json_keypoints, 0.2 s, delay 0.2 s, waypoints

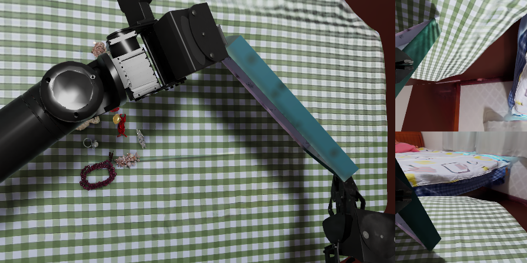R 225 -319 213, 89 -18 -43, -43 3 -90, 0. L 483 -42 222, 37 -77 -52, 20 -48 85, 0. Camera 300 204 867, 3 -31 -95, 0 -95 31
{"right": {"points": [118.5, -296.5, 264.1, 229.1, -318.9, 222.1, 220.6, -318.3, 204.0]}, "left": {"points": [438.3, 50.5, 284.5, 485.1, -46.5, 230.7, 481.1, -36.9, 213.7]}}

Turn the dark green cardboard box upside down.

{"right": {"points": [109.9, -265.3, 257.2, 222.7, -288.8, 222.3, 215.3, -288.3, 203.8]}, "left": {"points": [426.0, 36.1, 273.0, 462.2, -68.2, 225.0, 459.8, -59.0, 207.4]}}
